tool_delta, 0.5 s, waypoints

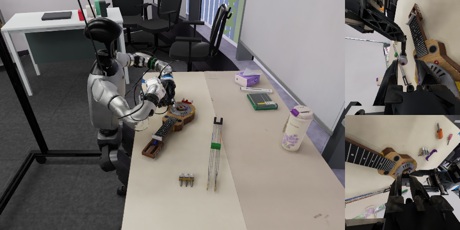R -38 631 956, 22 85 48, -23 -43 87, 16. L -7 637 1001, 16 40 -90, -32 89 34, 36. Camera 768, 0 59 81, 100 0 0

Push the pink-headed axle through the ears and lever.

R497503502499500507484 L535517473527516469501
